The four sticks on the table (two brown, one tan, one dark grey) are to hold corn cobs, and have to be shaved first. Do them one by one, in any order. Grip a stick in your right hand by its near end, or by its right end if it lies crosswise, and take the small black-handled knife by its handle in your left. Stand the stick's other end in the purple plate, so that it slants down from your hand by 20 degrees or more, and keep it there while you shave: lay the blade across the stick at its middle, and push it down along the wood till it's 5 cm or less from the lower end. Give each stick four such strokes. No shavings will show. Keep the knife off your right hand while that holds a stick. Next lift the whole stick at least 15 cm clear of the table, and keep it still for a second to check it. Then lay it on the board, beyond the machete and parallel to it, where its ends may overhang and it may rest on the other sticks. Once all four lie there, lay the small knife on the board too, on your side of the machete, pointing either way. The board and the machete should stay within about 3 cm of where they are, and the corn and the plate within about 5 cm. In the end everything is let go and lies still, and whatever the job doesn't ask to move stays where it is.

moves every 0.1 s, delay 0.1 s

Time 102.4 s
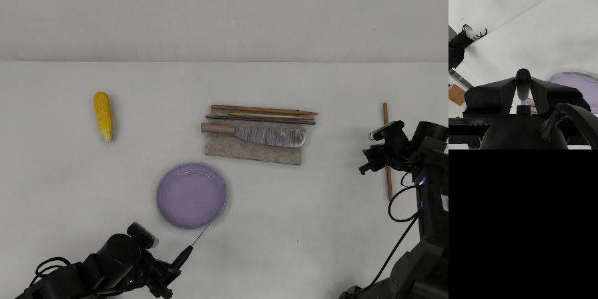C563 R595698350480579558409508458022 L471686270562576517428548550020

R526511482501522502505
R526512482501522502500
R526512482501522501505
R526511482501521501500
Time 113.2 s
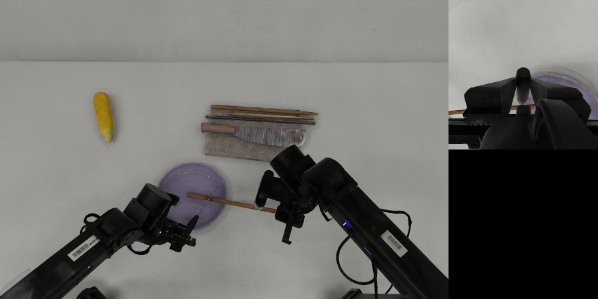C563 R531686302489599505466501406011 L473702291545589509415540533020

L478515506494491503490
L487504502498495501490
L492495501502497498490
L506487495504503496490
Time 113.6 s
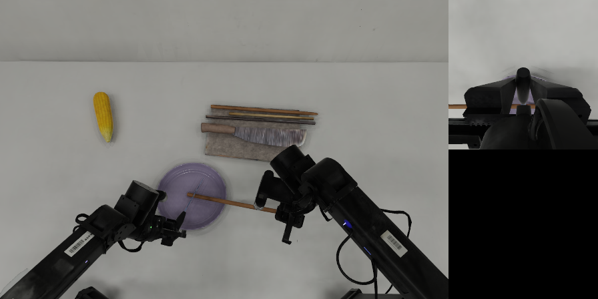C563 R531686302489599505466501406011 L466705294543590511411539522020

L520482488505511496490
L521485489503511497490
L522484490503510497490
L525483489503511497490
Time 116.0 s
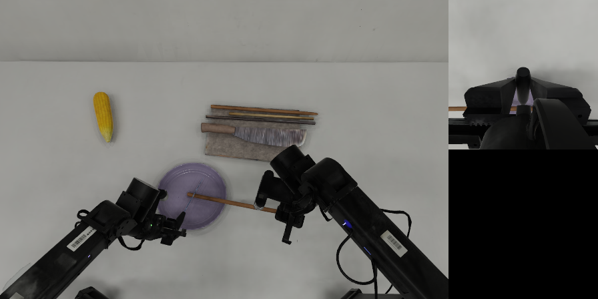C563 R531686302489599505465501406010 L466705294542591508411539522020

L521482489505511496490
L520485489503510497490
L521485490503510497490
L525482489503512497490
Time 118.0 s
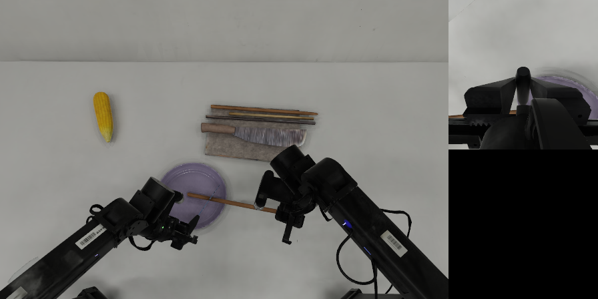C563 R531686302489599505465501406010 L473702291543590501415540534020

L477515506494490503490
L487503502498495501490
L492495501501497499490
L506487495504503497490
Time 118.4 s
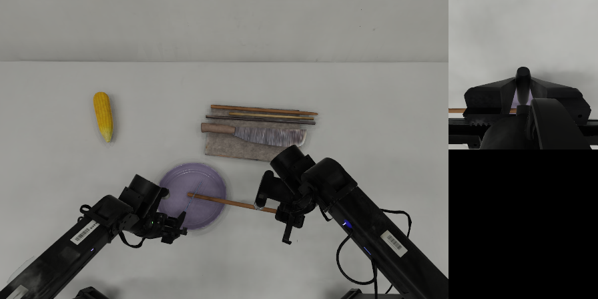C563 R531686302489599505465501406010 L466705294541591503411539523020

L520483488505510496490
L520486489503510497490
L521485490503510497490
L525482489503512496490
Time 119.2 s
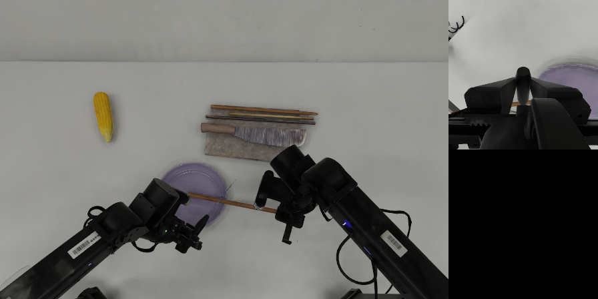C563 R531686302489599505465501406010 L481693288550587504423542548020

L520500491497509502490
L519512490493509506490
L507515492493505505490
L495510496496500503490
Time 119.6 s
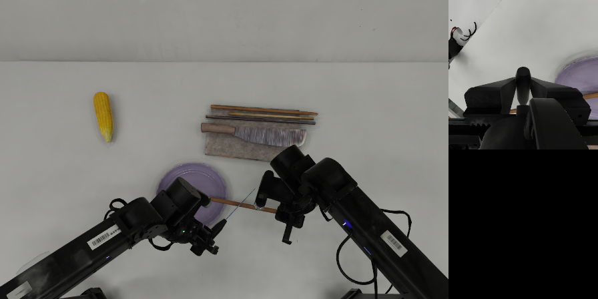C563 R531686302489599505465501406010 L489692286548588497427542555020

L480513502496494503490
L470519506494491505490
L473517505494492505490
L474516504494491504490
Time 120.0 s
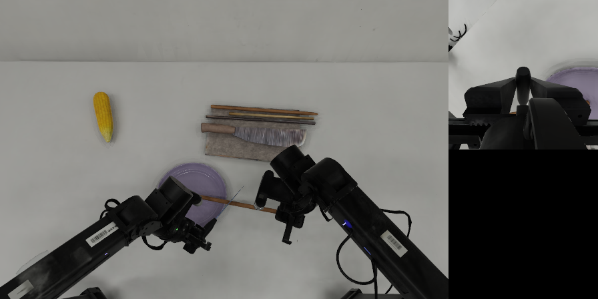C563 R531686302489599505465501406010 L482697288545589497422541547020

L471518506494489504490
L476515504494491503490
L476515505494490503490
L474516507493489504490
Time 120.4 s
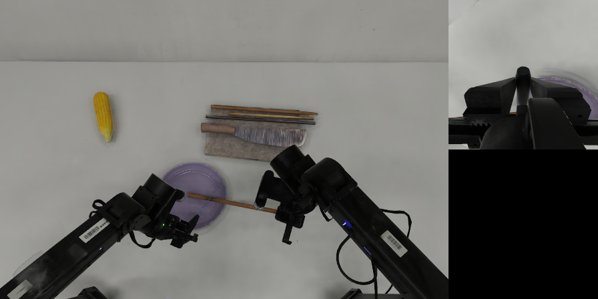C563 R531686302489599505465501406010 L473702291542591497415540534020

L478514506494490504490
L486504502498494501490
L490496501501496499490
L491490495503497497490
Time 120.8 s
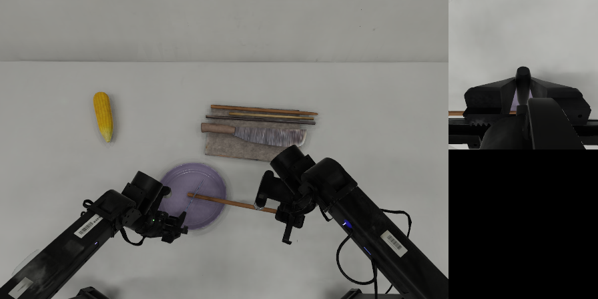C563 R531686302489599505465501406010 L466705294540592499411539523020

L491491489503498497490
L493492487502499498490
L495495489501499499490
L496496490501499499490
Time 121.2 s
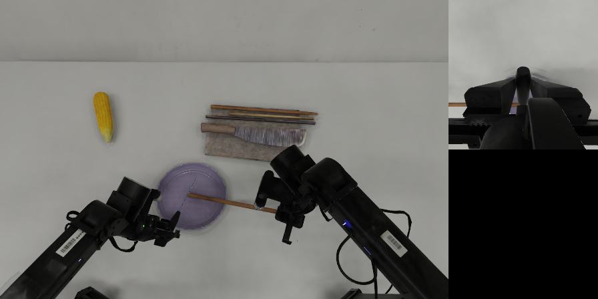C563 R531686302489599505465501406010 L463701291543590506412540524020

L496497491
L495497492500499499490
L495498492500499499490
L496497492501499499490
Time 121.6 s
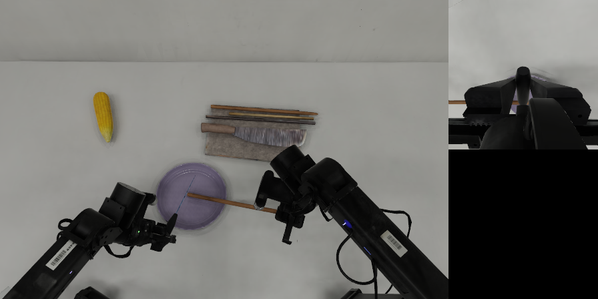C563 R531686302489599505465501406010 L462699289545589510412541524020

L497499493
L498501495
L499503497
L499502497
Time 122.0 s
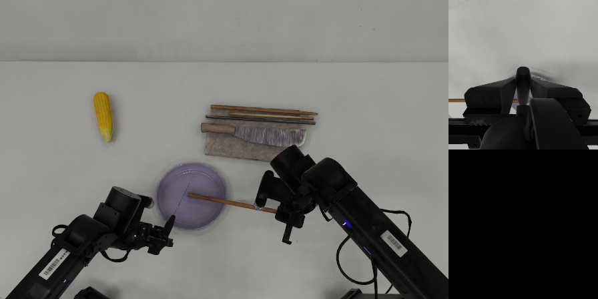C563 R531686302489599505465501406010 L462698288545588512413542524020

L499502498
L499502498
hold
hold
hold
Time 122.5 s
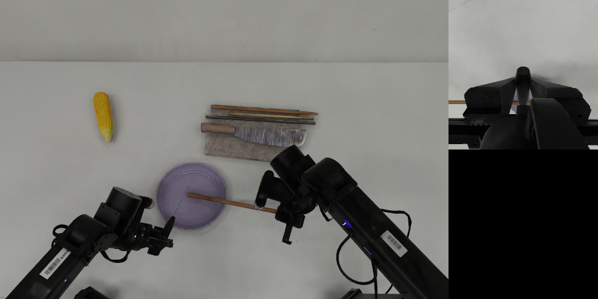C563 R531686302489599505465501406010 L461698287545589510412542524020

hold
L496497489500502499490
L492494479501504499490
R501498502501499502490 L493491468501508497490
R502495504502497505490 L496489464502511496490
R501495505503497506490 L498491469501510497490
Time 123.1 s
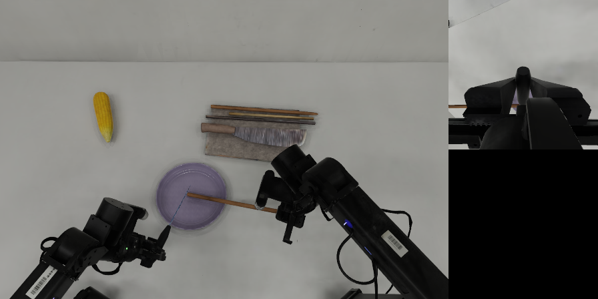C563 R532685302488599505466500406010 L459696280547587510415543529020

R501493507504496509490 L512490477502511497490
R502491509505495511490 L525488482503513496490
R501490509505495511490 L526487489504510495490
R500490509505494511490 L523489495504507496490
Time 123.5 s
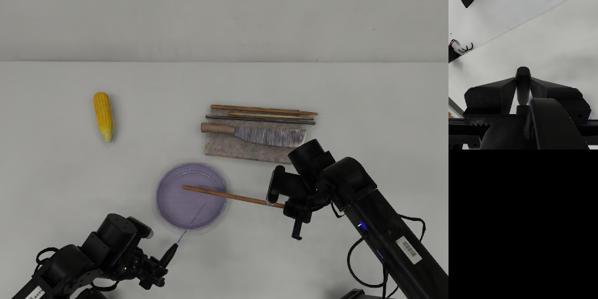C563 R533682305477597509470502405010 L464692270552585504422545544020

R501491509505493511490 L520491497503505497490
R501491509505494511490 L518492498503505497490
R500491508505494510490 L510494501502502497490
R500491507505495510490 L505496502
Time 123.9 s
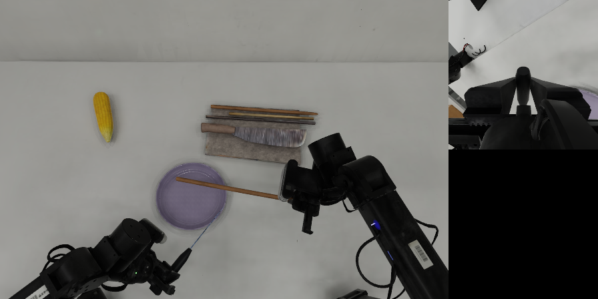C563 R534679308464592513475503403011 L470690268555583502428547551020

R500492506504495509490 L502497502
R499493505504496508490 L502498501
R498496504503497506490 L502498501
R499495504503497506490 L502498502
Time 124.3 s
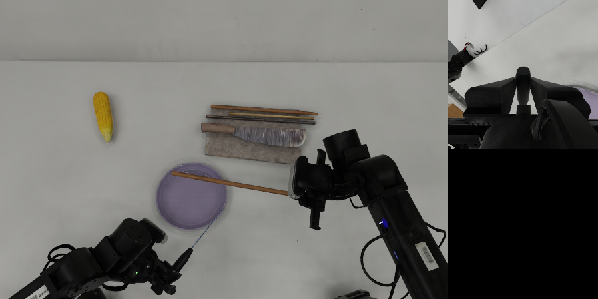C563 R535676310454588515479506402010 L471689268556583502428547551020

R500495504503497506490 L501498501
R500494504503496506490
R499496503502497504490
R498498501501498503490
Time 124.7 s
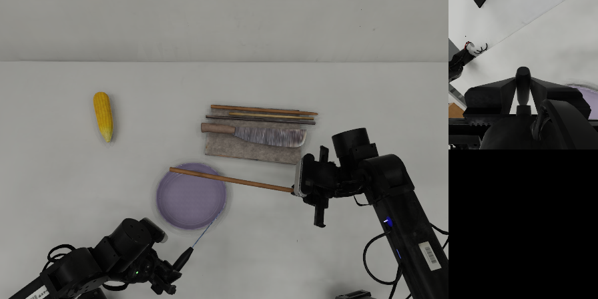C563 R535675312448584516482507402010 L471689269556583503428547551020

R498498500
R498498500
hold
hold
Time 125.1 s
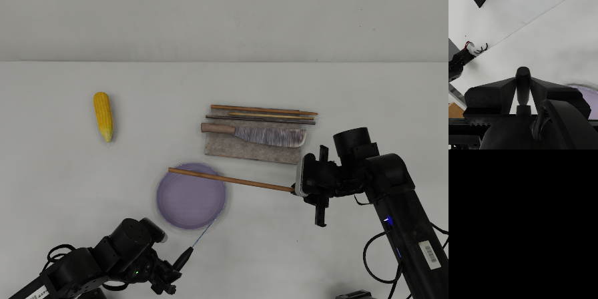C563 R535674312447583516483507402010 L471689269556583503428547551020

hold
hold
hold
hold
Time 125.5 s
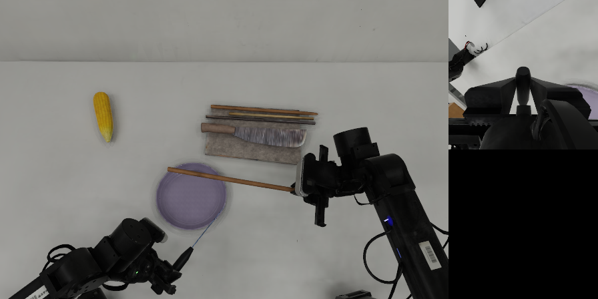C563 R535674312446583516483508402010 L471689269556583503428547551020

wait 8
R505506513
R510512525501499499490
R512515533
R513514534503498499490
R512513534503498500490
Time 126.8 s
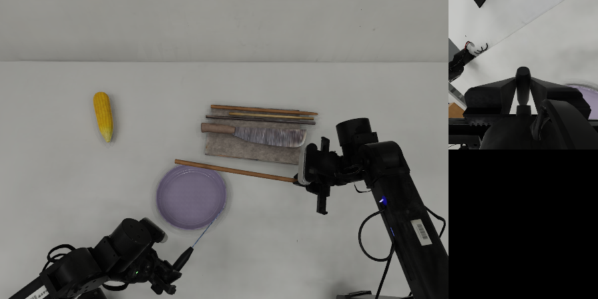C563 R539679321447583516483507402010 L471689269556583503428547551020

R508509524503498500490
R508509524502498500490
R510510528502498500490
R513515533502498500490
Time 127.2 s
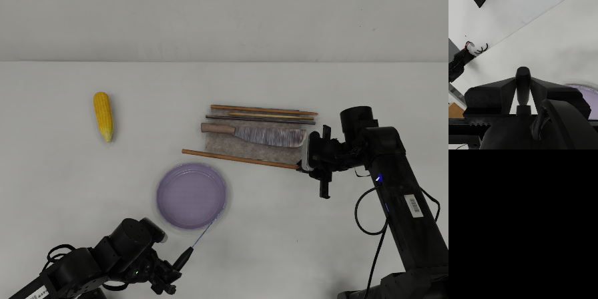C563 R542683331447583517485510402010 L471689269556583503428547551020

R509511523
R508510523502498500490
R509511528502498500490
R512515534502498500490
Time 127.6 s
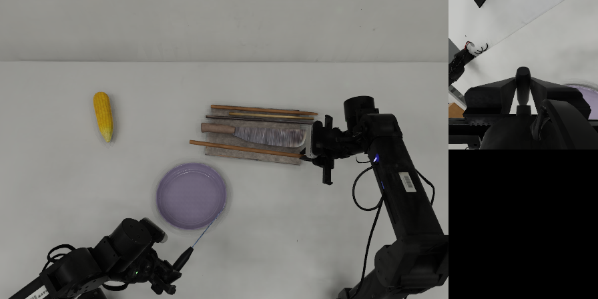C563 R546688341447583518486512402010 L471689269556583503428547551020

R509511523
R508510523501498500490
R510512527501498500490
R513517531500498500490
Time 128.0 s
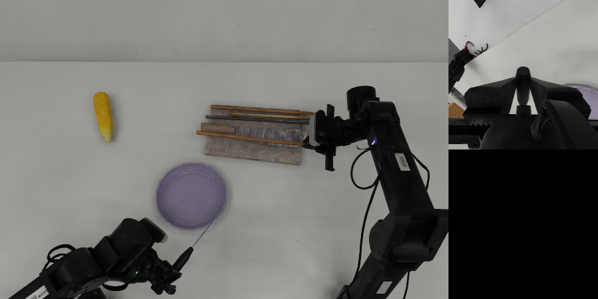C563 R550692352446582519488515402010 L471689269556583503428547551020

R509513520
R508511521500498500490
R509512526501498500490
R512518531501498500490
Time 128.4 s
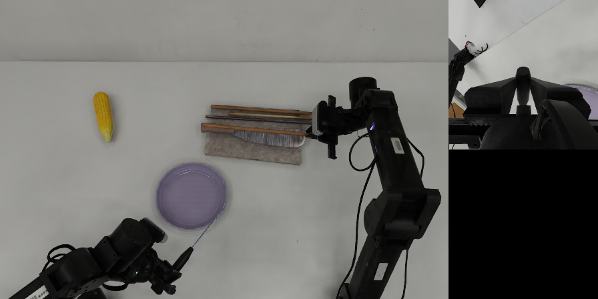C563 R554697363446582520490517402010 L471689269556583503428547551020

R509514520
R506518517
R506521517499498500490
R507525517
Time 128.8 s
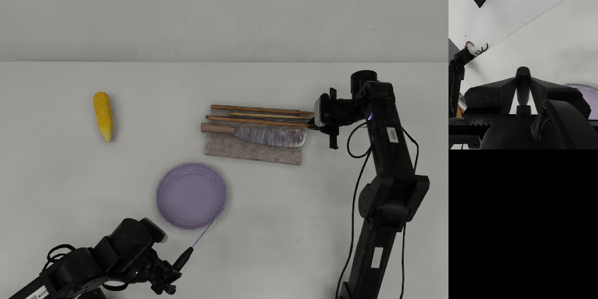C563 R558702372446582521491519402010 L471689269556583503428547551020

R506522513
R503514508
R502514504
R501514501
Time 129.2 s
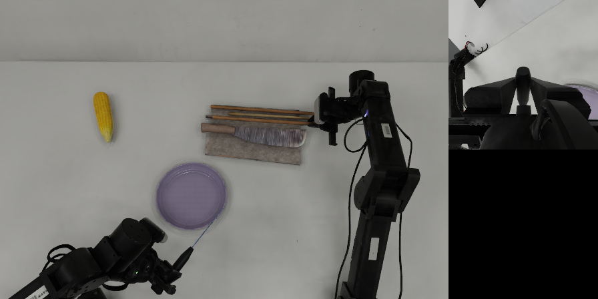C563 R560709377446582521492519402010 L471689269556583503428547551020

R501515501
R500514501
R500513501
R500513500
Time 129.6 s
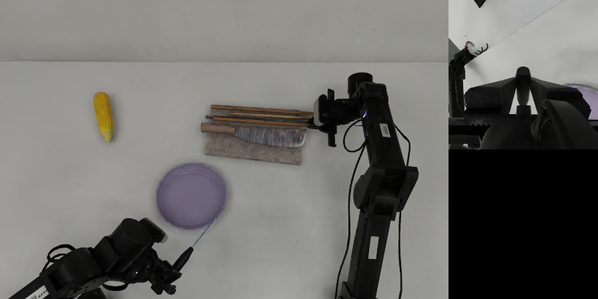C563 R560712378446582520492519402010 L471689269556583503428547551020

R500513500
R500513500
R500510499499500500514
R500507499499500500508
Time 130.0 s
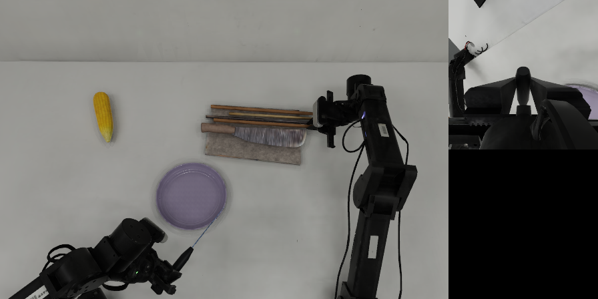C563 R561715379446582520492519402011 L471689269556583503428547551020

R500504499499500500505
R500502499
R500502499
R500502499
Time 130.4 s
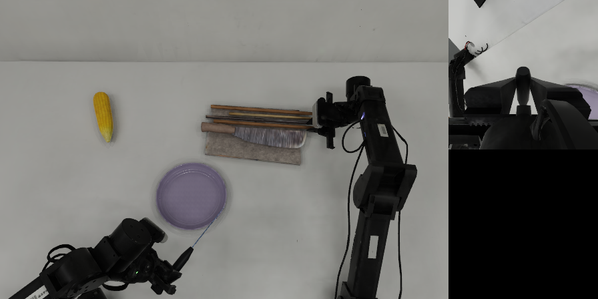C563 R561716379446582520492519402018 L471689269556583503428547551020

R500502499
R500503499
R500503499
R500502499
R500502499
R500502499
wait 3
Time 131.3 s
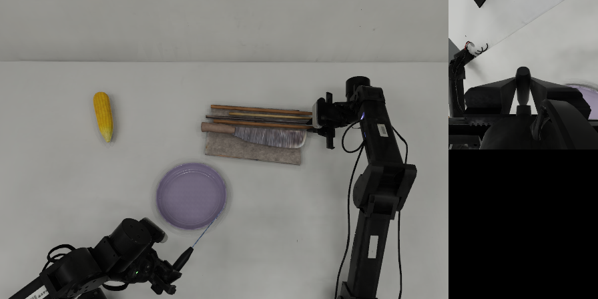C563 R561717379446582520492518402018 L471689269556583503428547551020

hold
R506489497 L503503513503504501490
R513477494 L506505525505508502490
R518472485500504500504 L509507533507512502490
R520473477500507500500 L510506534508515501490
R521474476501509500500 L510505535508515501490
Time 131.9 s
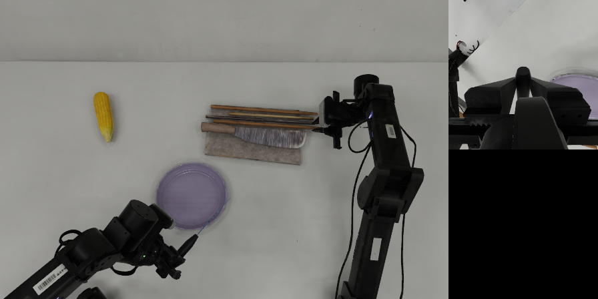C563 R565710374447582520490517402020 L472691278554584503431542559020

R513484487501506500500 L507503521505511500490
R512485486501506500506 L507503521505510500490
R515485479500508500506 L508504526506512501490
R520478475501510500500 L510507534507513501490
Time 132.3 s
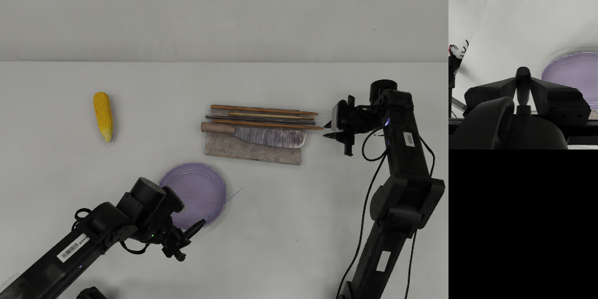C563 R570704367448582524482517403025 L475693289552585502439535571020

R516483486502507500500 L507504521505510500490
R514485485501507500505 L507504521505510500490
R514484479500508500505 L508504526505511501490
R519478474501510500500 L509508533506513502490
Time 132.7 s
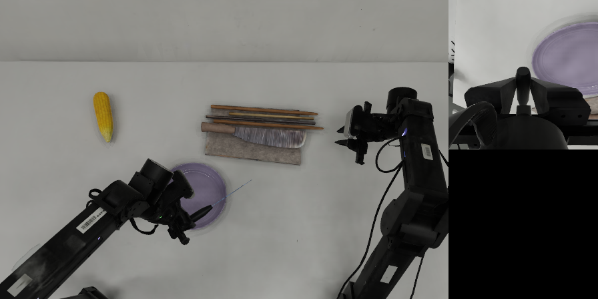C563 R576698359451582529473517405030 L477695300551586502448528581020

R515484483501507499500 L506505520504509501490
R514486483500507500505 L506505520504509501490
R514485478499508500506 L507506526505511502490
R519479473500510500500 L508509534506513503490
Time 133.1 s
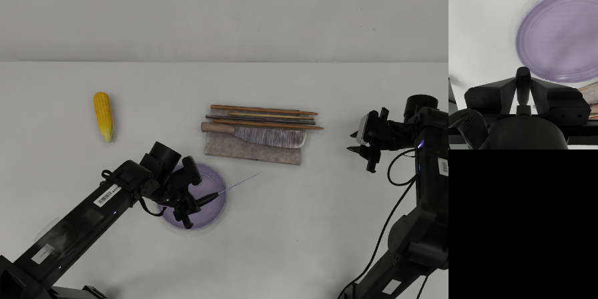C563 R582692352454582534464518408034 L480697311549587502458521588020

R513485482500507500500 L505507520504509502490
R509489486499506500500 L504507520503509502490
R509490486499506500500 L507507526504511502490
R512487483500507500500 L508510533505512503490
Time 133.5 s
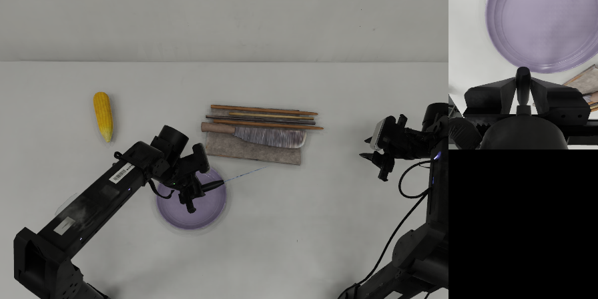C563 R587687345457582538456518412037 L482699322548588503469514594020

R508491489500504500500 L507510532506513503490
R503496495 L507510533506513503490
R499498499 L507511532505513503490
R500498500 L507511531505514503490
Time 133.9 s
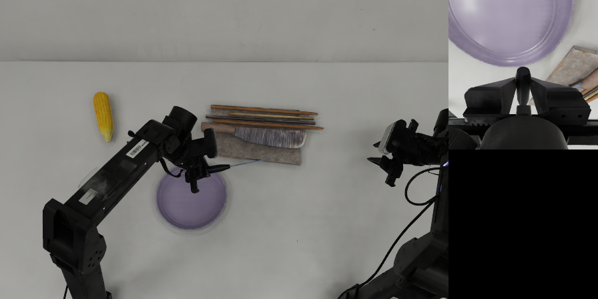C563 R590685342459582539452517414037 L485701337546589505484503599020

R500498500 L507512531505514504490
R500497500 L507511531505513504490
R500498500 L506517529503511503490
R500498500 L505521525502509503490
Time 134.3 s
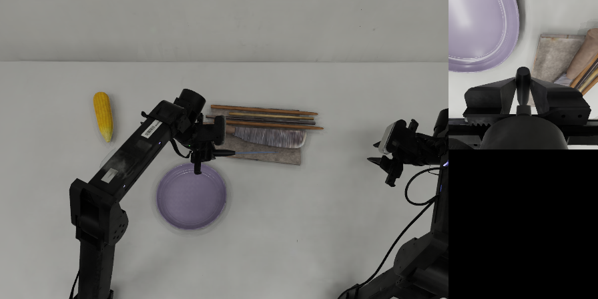C563 R590685342459582539452517414037 L489704351543590507501492600020

L504522520501508503490
L504519515500506502490
L502514507498504501490
L500515503497502501490
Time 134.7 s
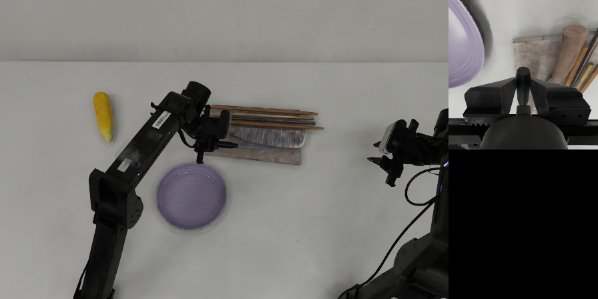C563 R590684342459582540452517414037 L490709361542590507510488599020

L501515501497501501490
L501516501497500501490
L501515501
L501513501
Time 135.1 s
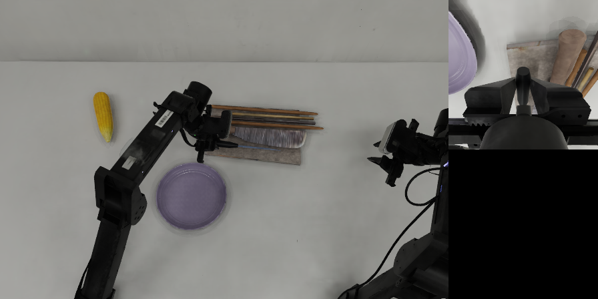C563 R590684342459582540452517414037 L491712362541591507511488599020

L501513501
L501513501
L500513501
L500511499497500500514
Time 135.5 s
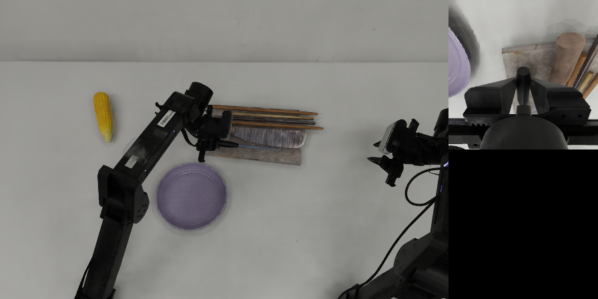C563 R590684342459582540452517414037 L491715364541591507511488599020

L500508498497500500508
L500507497497500500506
L500508496497500500500
L500509495497500500500
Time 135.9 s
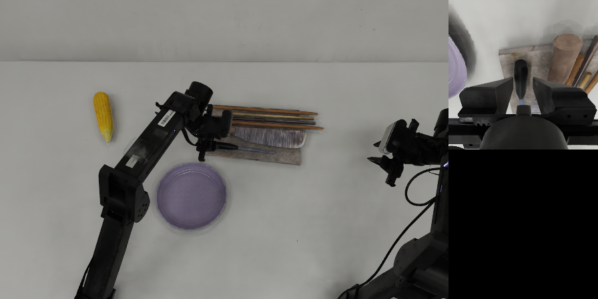C563 R590684342459582540452517414037 L491715365542591507511487599028

L500508495497500500500
L500504497
L501502497
L500502498
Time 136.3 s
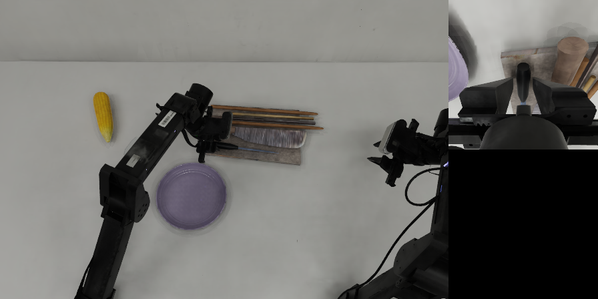C563 R590684342459582540452517414037 L491717364541591506511489599028

L500502498
L500502499
L495492497
L490483494
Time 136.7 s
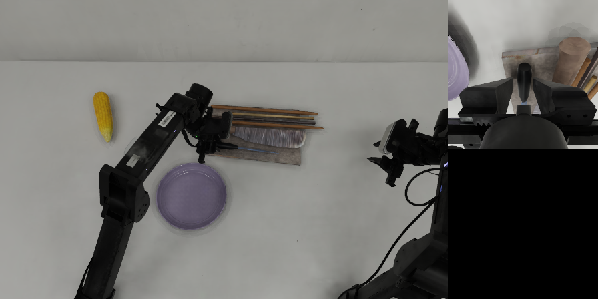C563 R590684342459582540452517414037 L491717364542591505511489599027

L479473483
L473468473
L475470471501501499508
L479476474502501499508
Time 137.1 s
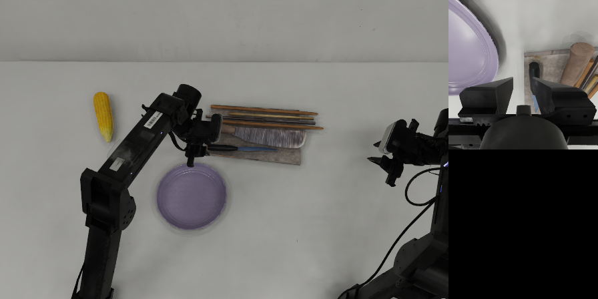C563 R590684342459582540452517414037 L483709356541591503510492599029

L482482478501501500505
L481482478502501500505
L479481475
L481481476
